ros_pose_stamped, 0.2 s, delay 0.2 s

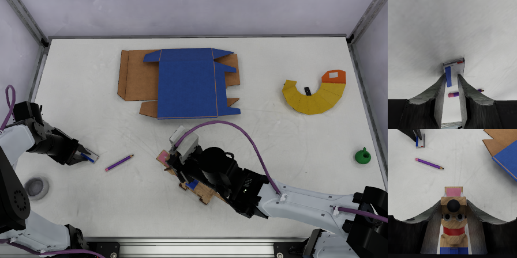R 232 62 144, 55 77 -33, 81 -58 -1, 32. L 286 345 17, 25 -20 -95, 79 -52 32, 17. Camera -25 -3 869, 42 1 -91, 0 -100 -1
right_pose: {position: {x: 0.2323, y: 0.0622, z: 0.1440}, orientation: {x: -0.726, y: -0.369, z: -0.515, w: 0.268}}
right_gripper: {position: 0.0318}
left_pose: {position: {x: 0.2859, y: 0.3455, z: 0.0169}, orientation: {x: 0.869, y: 0.467, z: 0.062, w: 0.150}}
left_gripper: {position: 0.0171}

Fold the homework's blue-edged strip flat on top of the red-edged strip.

right_gripper: {position: 0.0257}
left_pose: {position: {x: 0.2882, y: 0.3468, z: 0.0151}, orientation: {x: 0.883, y: 0.462, z: 0.040, w: 0.077}}
left_gripper: {position: 0.0155}
